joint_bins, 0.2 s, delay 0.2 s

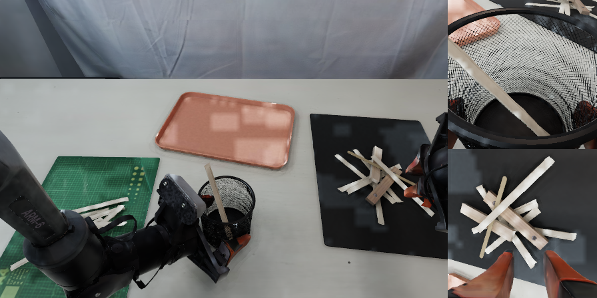R joints -5 78 -36 8 29 91, 282 -310 104, 43 1 -90, -88 22 -42, 21. L joints -41 120 -25 5 -65 -3, 256 -7 36, 56 -72 -42, -79 -61 0, 86. Camera -12 -14 483, 70 1 -72, 0 -100 -1

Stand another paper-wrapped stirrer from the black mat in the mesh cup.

103 144 117 145 142 138 57 128 128 128 128 128 128 201
